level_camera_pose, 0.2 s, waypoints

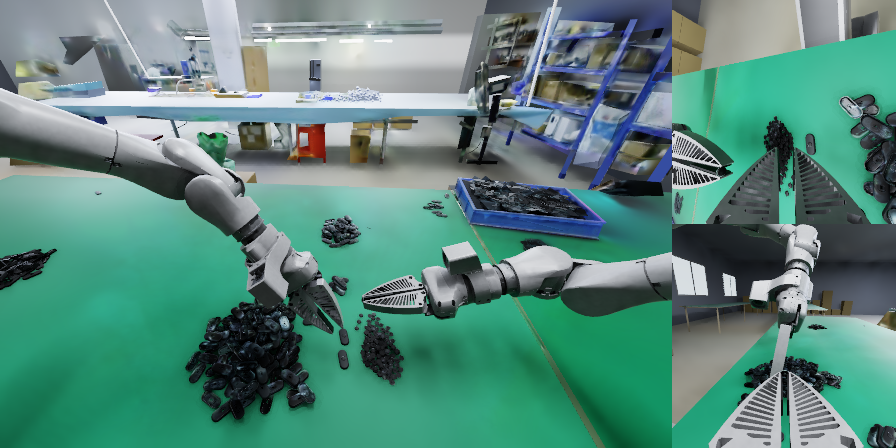R 68 422 372, -98 21 -3, -3 -2 100, 7. L -5 466 353, 58 80 -15, -81 58 -7, 18. Base. Camera 593, 0 54 84, 100 0 0
R517606343402521497497498600007 L499617338558580485419558493018 B500500500

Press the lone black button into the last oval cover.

R513604343401511497496498600004 L497611339568572485427568495019
